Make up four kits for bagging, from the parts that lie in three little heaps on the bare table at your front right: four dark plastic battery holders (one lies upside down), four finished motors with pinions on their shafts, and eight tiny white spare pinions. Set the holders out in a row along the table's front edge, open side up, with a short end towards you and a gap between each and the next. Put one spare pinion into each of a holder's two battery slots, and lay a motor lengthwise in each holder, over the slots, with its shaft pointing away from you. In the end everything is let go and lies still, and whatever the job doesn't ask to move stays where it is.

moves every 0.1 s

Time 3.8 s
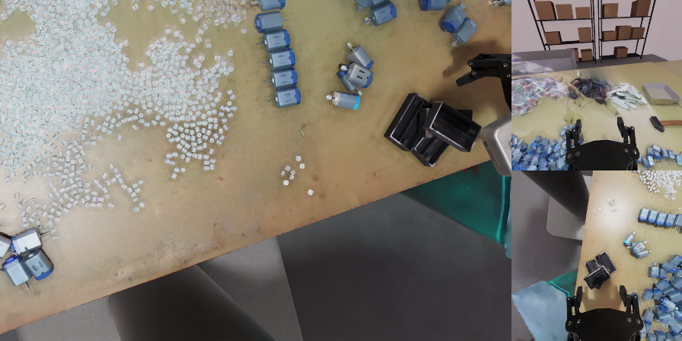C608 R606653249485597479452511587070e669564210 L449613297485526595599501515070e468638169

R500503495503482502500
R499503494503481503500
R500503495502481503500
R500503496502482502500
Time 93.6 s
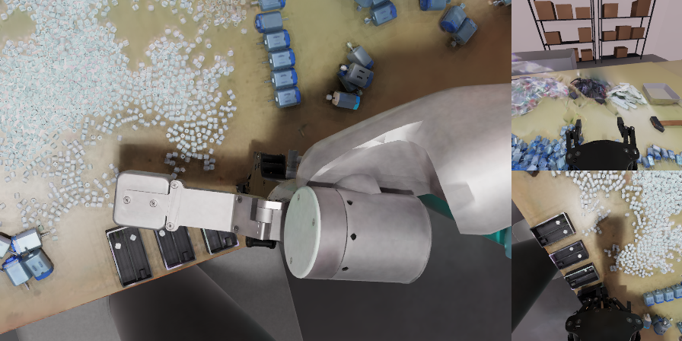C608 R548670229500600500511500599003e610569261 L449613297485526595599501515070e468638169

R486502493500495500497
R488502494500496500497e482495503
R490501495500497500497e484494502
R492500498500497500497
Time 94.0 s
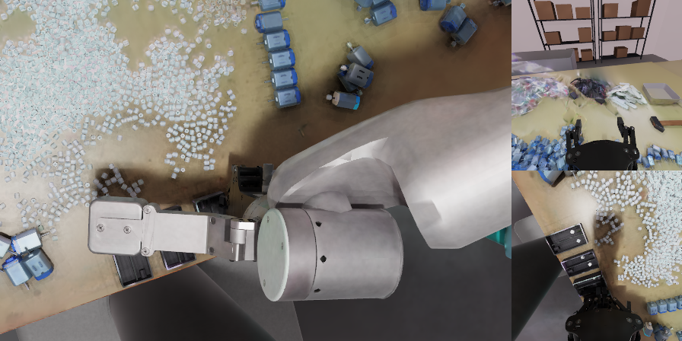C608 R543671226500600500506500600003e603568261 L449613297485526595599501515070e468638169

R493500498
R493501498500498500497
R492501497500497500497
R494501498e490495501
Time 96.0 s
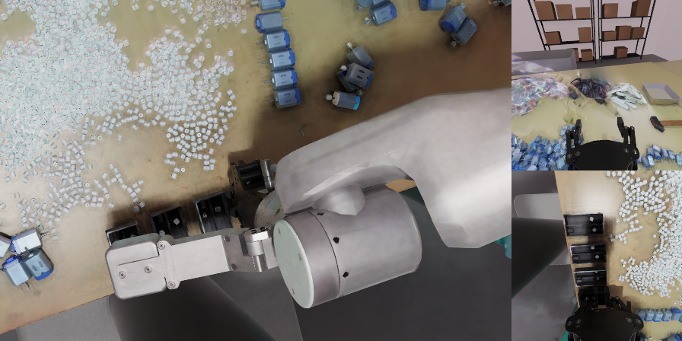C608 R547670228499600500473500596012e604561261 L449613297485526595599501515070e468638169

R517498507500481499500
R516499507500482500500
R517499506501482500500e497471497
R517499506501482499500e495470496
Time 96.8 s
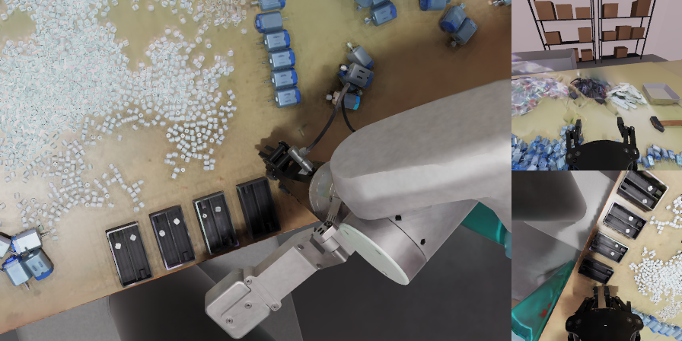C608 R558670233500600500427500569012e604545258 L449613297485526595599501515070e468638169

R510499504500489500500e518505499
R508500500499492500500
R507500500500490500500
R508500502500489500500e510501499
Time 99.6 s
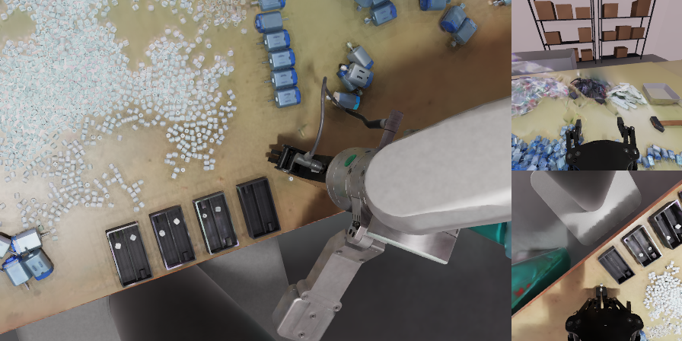C608 R563673235501600500409500541003e618556258 L449613297485526595599501515070e468638169

R497491501501516501500e521517495
R497495495499517500497
R496496495499515500497
R488498492499511501497
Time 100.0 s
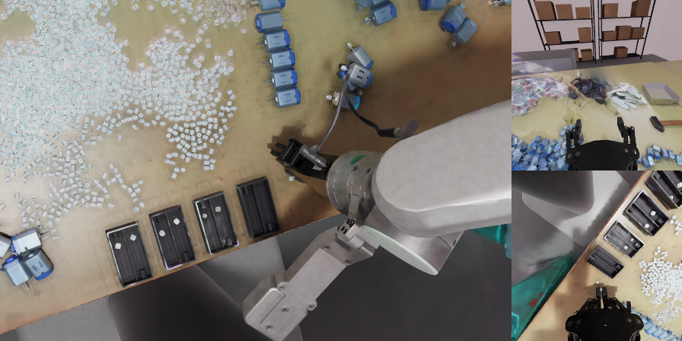C608 R562671234500600500420500560003e623562258 L449613297485526595599501515070e468638169

R483500490500508501497
R483501490500505500497
R486502491499503500497
R488502494500503500497
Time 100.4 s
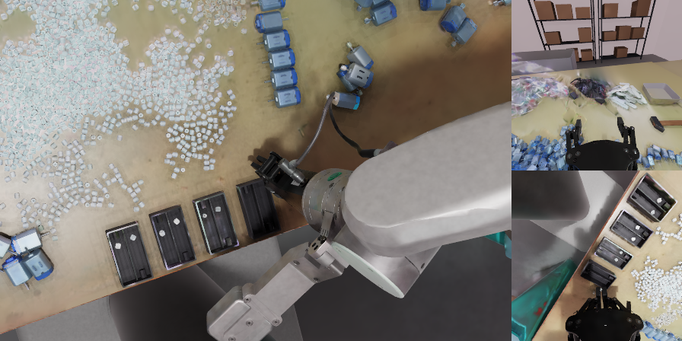C608 R556671231500600500425500566003e619567259 L449613297485526595599501515070e468638169

R490501495500503500497
R492501495
R493501496500502500497
R493501497500503500497
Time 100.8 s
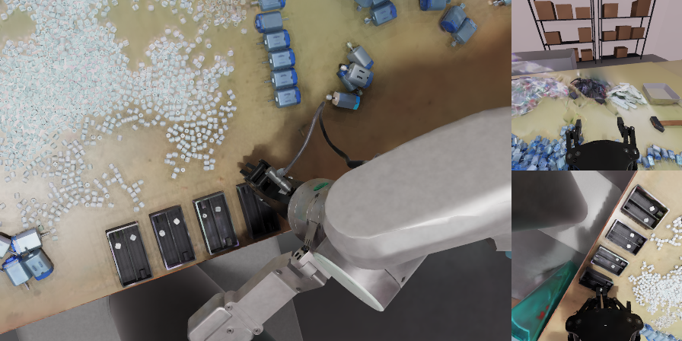C608 R553671229500600500427500568003e616570259 L449613297485526595599501515070e468638169

R492501497
R494501498e491499502
R497501499e493496502
hold
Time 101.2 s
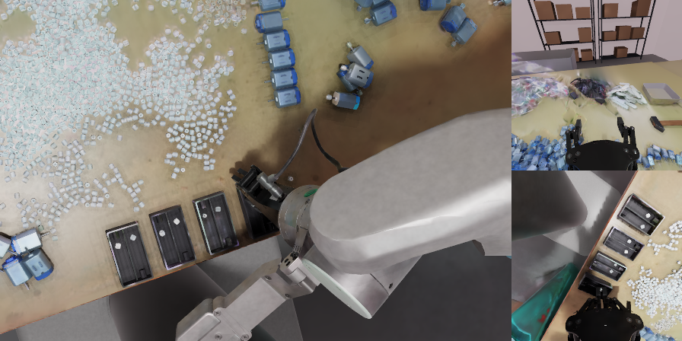C608 R551671228500600500428500569003e614571260 L449613297485526595599501515070e468638169

hold
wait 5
R500500500500501500514
R500500500500501500509
R501499501500501500507
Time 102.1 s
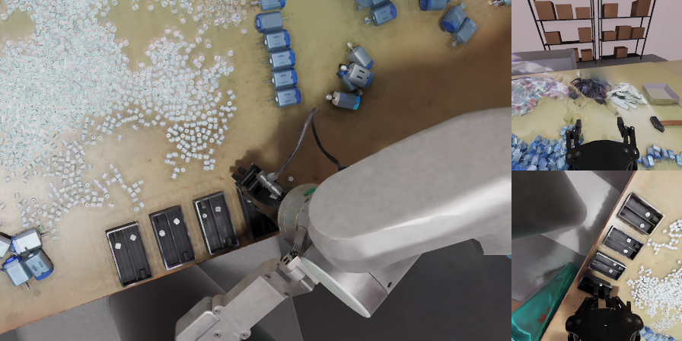C608 R551671228500600500428500570012e614570260 L449613297485526595599501515070e468638169

R503497501
R511498504e507485499
R516499505e510482498
R517499509
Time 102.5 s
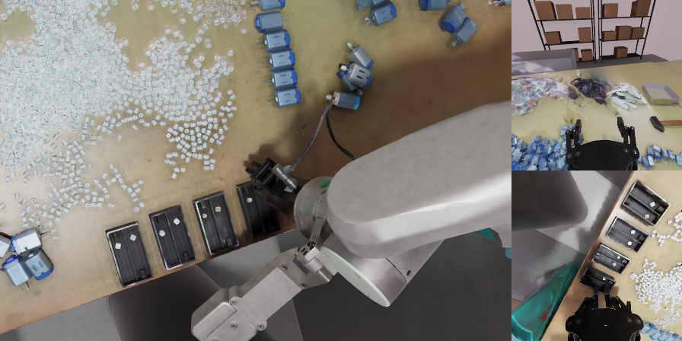C608 R555671230500600500429500570012e617567259 L449613297485526595599501515070e468638169

R514499506
R512499504
R509500502
R508500503
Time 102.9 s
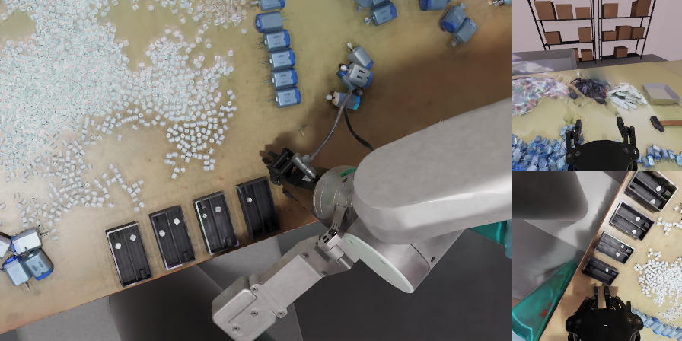C608 R559671232500600500429500570012e621564258 L449613297485526595599501515070e468638169

R508500502
R508499502
R507499501e504492498
R505499501e501494499
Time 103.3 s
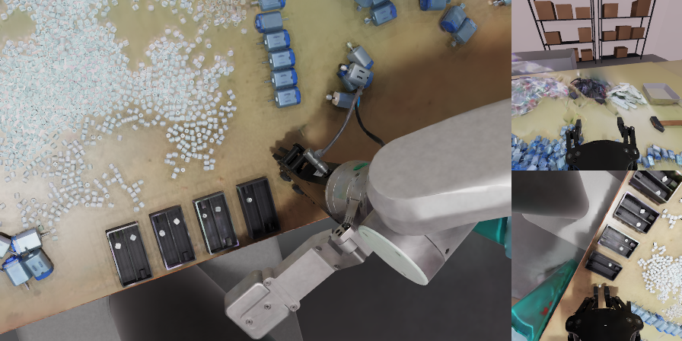C608 R562671233500600500429500570012e623562258 L449613297485526595599501515070e468638169

R502499501
hold
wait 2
R500506497500501500500
R500512497500503500500
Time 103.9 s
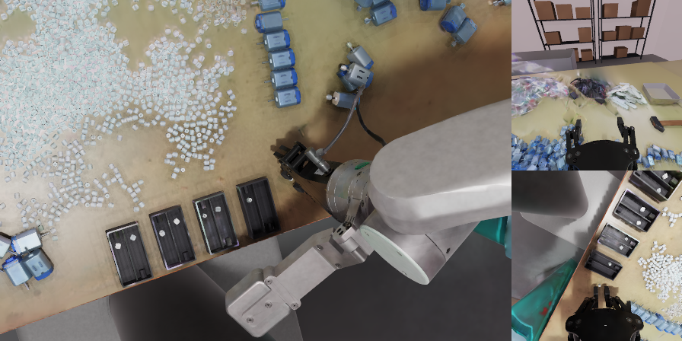C608 R562672233500600501429500571012e623562258 L449613297485526595599501515070e468638169

R500514497499503500500
R500511498
R499507499
R500504499
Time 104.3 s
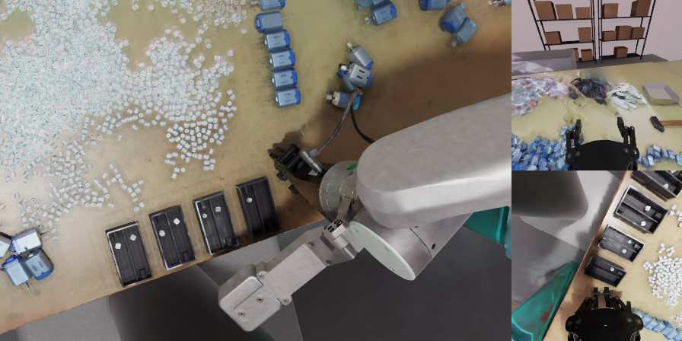C608 R562676232500600500431500572012e623566258 L449613297485526595599501515070e468638169

R500503500500500500488
R500502500500500500488
R500486500500503500494
R500469500500505500500
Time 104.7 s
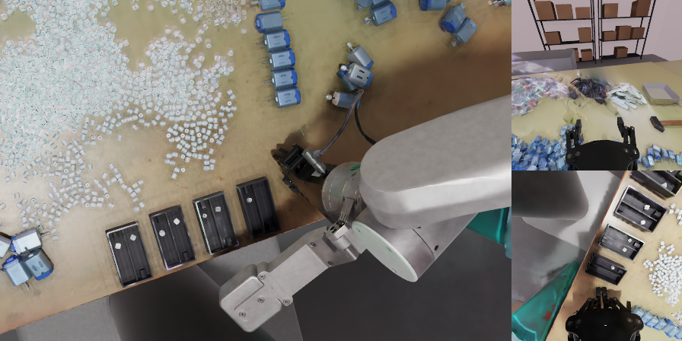C608 R563673232501600499433501574003e623565258 L449613297485526595599501515070e468638169

R493461500501510500500
R488461499501514500500
R484485496501510501497
R486508495500505502497
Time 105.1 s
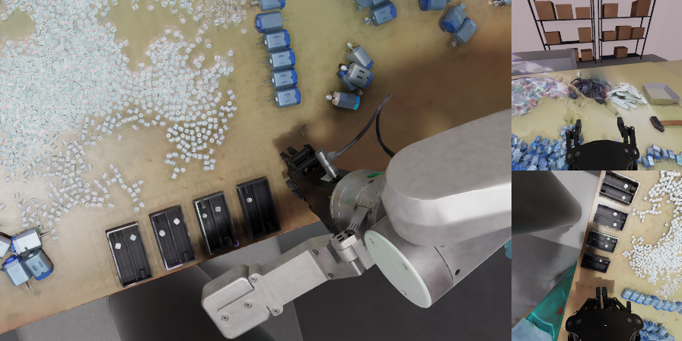C608 R558663231500600501444499583004e625565257 L449613297485526595599501515070e468638169

R491517492498503500497e485512506
R493514494e484504506
R494510498501501500497
R495509498
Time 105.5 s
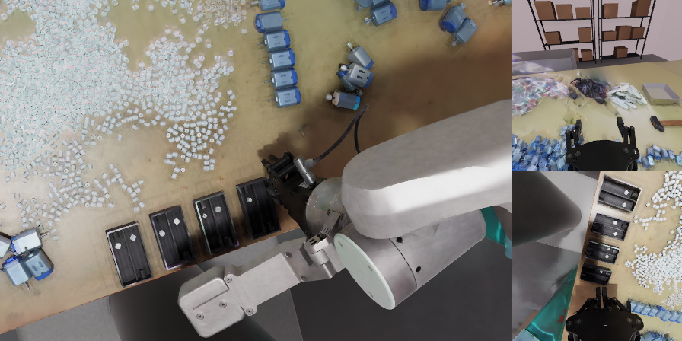C608 R556668230500600501447499585004e621569258 L449613297485526595599501515070e468638169

R496508497499502500497e490500503
R496507498e487496504
R496506502
R496506500501501499497
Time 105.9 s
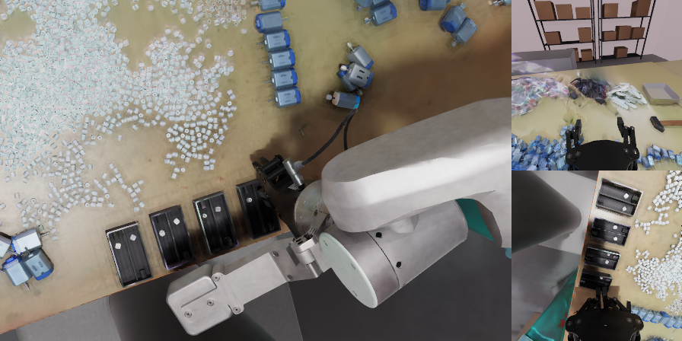C608 R554670229500600500448500586004e617569259 L449613297485526595599501515070e468638169

R497505498
R498503497e492493503
Re493489503
R500499504
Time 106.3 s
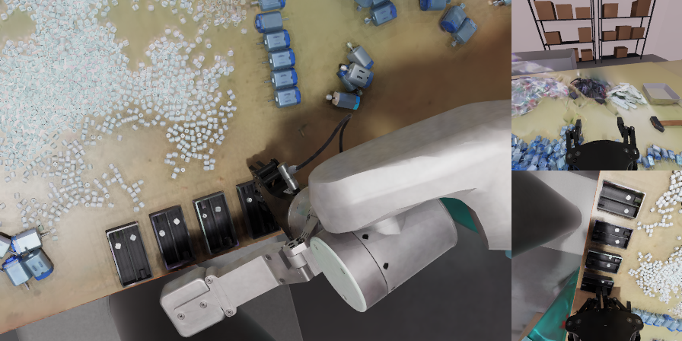C608 R554671228500600500449500586004e615569260 L449613297485526595599501515070e468638169

R500500503
R500500501
hold
hold
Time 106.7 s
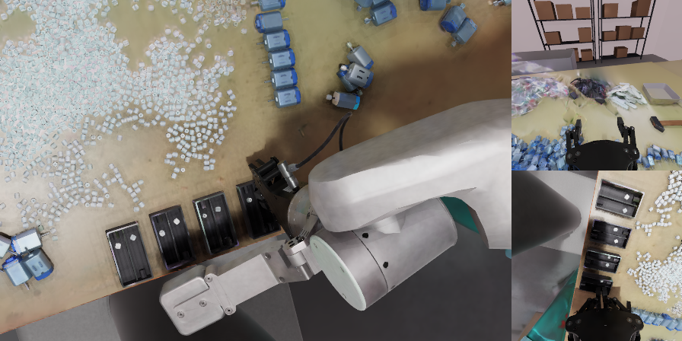C608 R554671228501600500449500586004e615569260 L449613297485526595599501515070e468638169

hold
hold
R500500500500500500514
R500501500500500500509
R506496508499496500540e494470501
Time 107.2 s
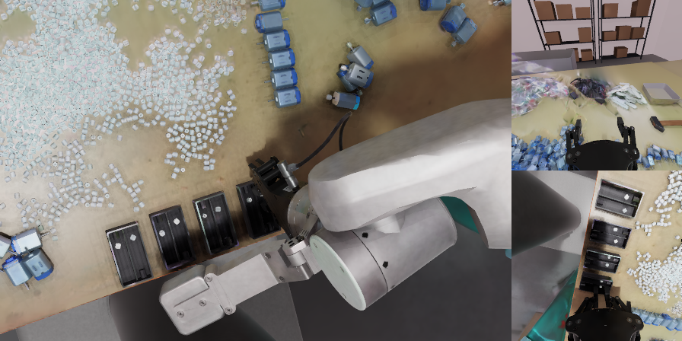C608 R554671228500600499448501585016e615566260 L449613297485526595599501515070e468638169

R512492515499493500536e494453500
R518488530502488498526
R521489530501484497508
R521489531501483497500
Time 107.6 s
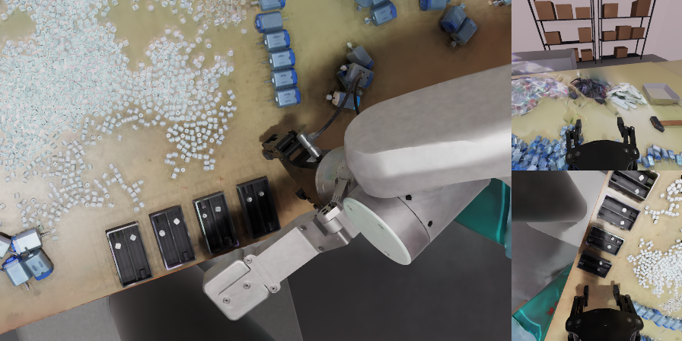C608 R560668236503600497433504574047e613549258 L449613297485526595599501515070e468638169

R521490530501484498500e514477491
R519491528500484498500e519487491
R519493523499485498500
R517493523499487499500
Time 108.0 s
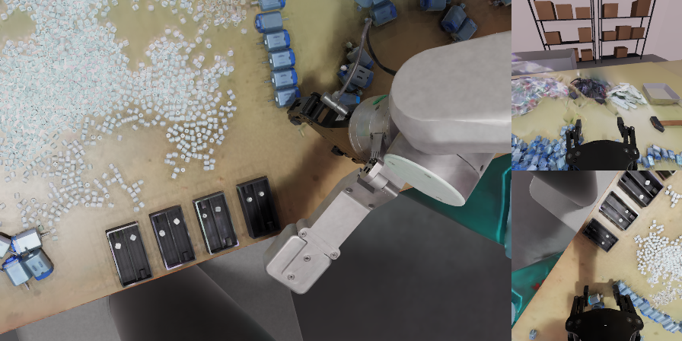C608 R567665246506600497417506556047e618542255 L449613297485526595599501515070e468638169

R516492522499489498500e519498493
R516494522500492499500e525506493
R512498517499495500500
R513499514499496500500
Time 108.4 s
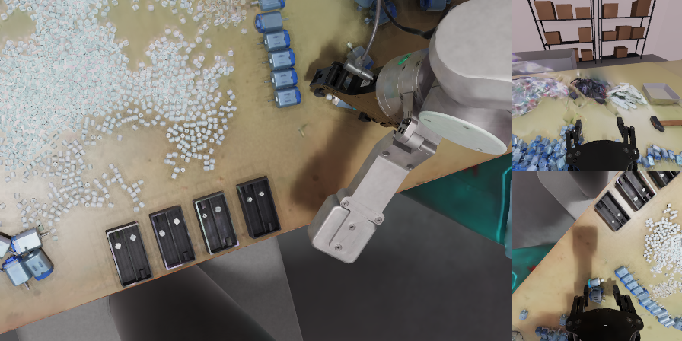C608 R573663253508600496411508545047e625542253 L449613297485526595599501515070e468638169

R511498513500496500500e519511495
R509498511500497499500e522516495
R505500506
R504501505499499501500
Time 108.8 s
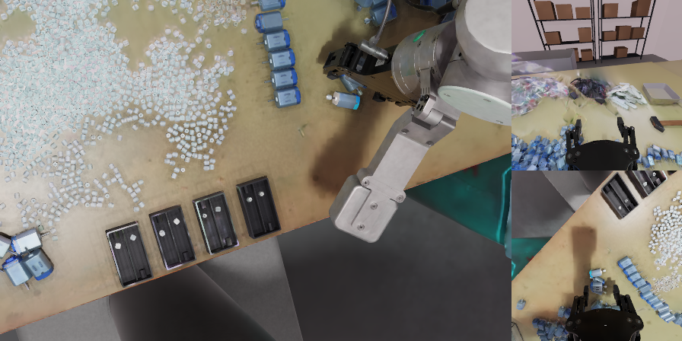C608 R576663258508600497409509541047e631546252 L449613297485526595599501515070e468638169

R505500505499498500500
R506500506e515516496
R505499507500498500500e518520495
R502502501
